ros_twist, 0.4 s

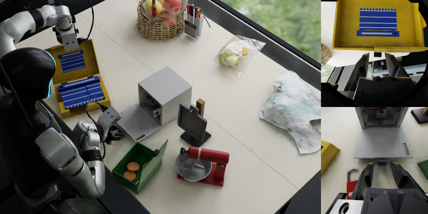R 258 -28 21, 76 -1 -65, 0 -100 1, 39. L 310 347 152, 12 31 -94, -94 34 0, 37. Camera -203 -794 1200, 42 49 -76, 77 -64 0

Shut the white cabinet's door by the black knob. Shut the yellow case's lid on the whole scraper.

right_twist: {linear: {x: 0.001, y: 0.002, z: 0.000}, angular: {x: 0.00, y: 0.00, z: 0.00}}
right_gripper: {position: 0.035}
left_twist: {linear: {x: 0.001, y: 0.000, z: -0.002}, angular: {x: 0.00, y: 0.00, z: 0.00}}
left_gripper: {position: 0.035}
